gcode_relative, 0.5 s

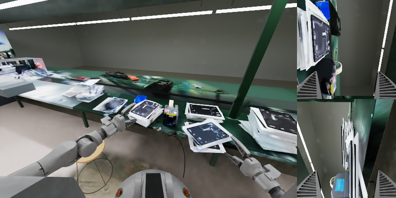R 234 -478 43, 99 17 0, 0 -1 -100, 119. L 371 120 199, 80 -60 0, 0 0 100, 119. Base. Camera -243 25 614, 89 0 -46, 0 -100 -1

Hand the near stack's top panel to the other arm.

T1 G91 G1 X15.4 Y1.8 Z-5.1 A0.1 B-0.3 C-0.4 S59.7
